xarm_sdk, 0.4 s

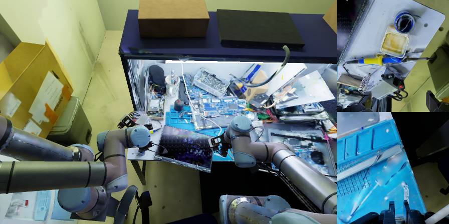R 300 -246 55, 4 -1 -100, -96 27 -4, 17. L 351 214 122, 53 23 -82, -40 92 0, 87. Camera -85 32 992, 54 3 -84, 8 -100 2
right.set_servo_cartesian([299.8, -246.4, 55.5, -177.6, 0.3, -105.9])
right.set_gripper_position(162)
left.set_servo_cartesian([350.6, 213.5, 121.7, -179.9, 35.0, -156.2])
left.set_gripper_position(845)

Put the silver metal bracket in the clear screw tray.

right.set_servo_cartesian([283.3, -248.7, 51.3, -180.2, 0.0, -104.8])
right.set_gripper_position(161)
left.set_servo_cartesian([350.5, 213.6, 121.7, -179.9, 35.0, -156.1])
left.set_gripper_position(848)
